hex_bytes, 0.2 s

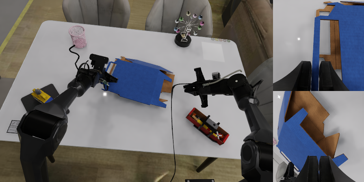R 278 651 410, -53 76 38, 28 58 -76, 0. L -91 725 512, 17 76 62, 96 1 -27, 9. Camera 814, 8 86 51, 100 -9 0

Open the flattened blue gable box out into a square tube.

80F807800800800800FFF7847B379572A7F28EEF8B
